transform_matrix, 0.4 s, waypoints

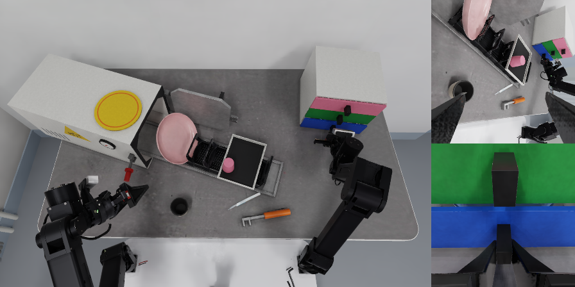R 493 -473 39, 91 -12 -40, -13 -99 0, 14. L 173 222 279, 55 -60 -58, 9 -65 75, 87. Camera -3 3 982, 42 0 -91, 0 -100 0
right matrix: 0.395 -0.130 0.909 0.493 -0.055 -0.991 -0.118 -0.473 0.917 -0.003 -0.399 0.039; gripper: 0.014
left matrix: 0.830 0.095 0.549 0.173 0.470 -0.649 -0.598 0.222 0.300 0.755 -0.584 0.279; gripper: 0.087

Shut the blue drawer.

right matrix: 0.388 -0.128 0.913 0.504 -0.048 -0.992 -0.119 -0.475 0.920 0.002 -0.391 0.040; gripper: 0.008
left matrix: 0.831 0.094 0.549 0.173 0.469 -0.650 -0.598 0.222 0.300 0.754 -0.584 0.279; gripper: 0.088
